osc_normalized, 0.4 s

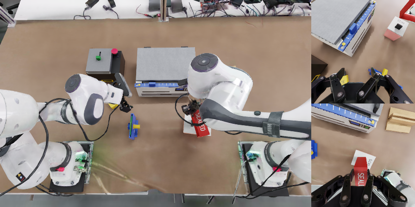R 177 -142 233, -14 -16 -98, 22 -97 12, 44. L 272 199 144, 16 -36 -92, -89 -46 2, 85. Camera -14 35 938, 32 2 -95, 0 -100 -2

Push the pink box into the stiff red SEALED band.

[0.026, -0.294, -0.014, 0.000, 0.003, -0.096, 0.90, -0.108, -0.279, 0.015, -0.075, -0.032, -0.114, -0.40]
